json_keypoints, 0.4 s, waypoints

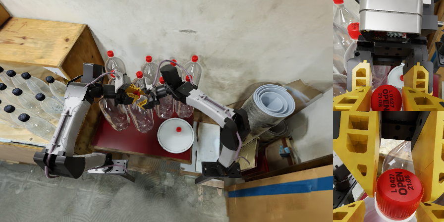R 249 127 309, -22 94 -27, 96 26 11, 48. L 251 133 349, 20 -90 -38, -98 -22 0, 29. Camera -145 -4 913, 49 0 -87, 2 -100 1
{"right": {"points": [275.2, 14.0, 341.6, 216.1, 117.8, 305.6, 281.3, 135.3, 313.2]}, "left": {"points": [226.3, 241.4, 395.5, 226.8, 127.9, 349.3, 275.0, 138.8, 349.4]}}

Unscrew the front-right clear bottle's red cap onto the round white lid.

{"right": {"points": [275.5, 16.5, 337.5, 215.4, 119.3, 301.1, 279.1, 137.4, 307.9]}, "left": {"points": [193.6, 229.2, 396.6, 232.2, 124.7, 347.2, 268.3, 147.2, 346.2]}}
